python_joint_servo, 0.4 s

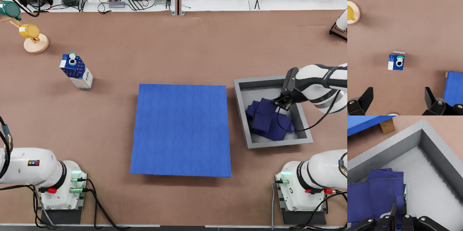R joints 5 -20 5 -171 52 153 -101, 329 -440 112, 14 36 -92, 90 -42 -3, 12. L joints 0 -5 -7 -92 0 87 -9, 516 479 495, 0 0 -100, 6 -100 0, 84. Camera -101 11 1037, 37 2 -93, 1 -100 -2
right.servo_j([0.092, -0.349, 0.079, -2.990, 0.906, 2.664, -1.760])
right.gripper.move(0.012)
left.servo_j([0.006, -0.087, -0.116, -1.610, -0.006, 1.511, -0.161])
left.gripper.move(0.084)

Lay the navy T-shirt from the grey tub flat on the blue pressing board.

right.servo_j([-0.240, -0.721, 0.478, -2.783, 0.389, 2.064, -0.880])
right.gripper.move(0.000)
left.servo_j([-0.012, -0.235, -0.134, -1.834, -0.030, 1.602, -0.201])
left.gripper.move(0.082)
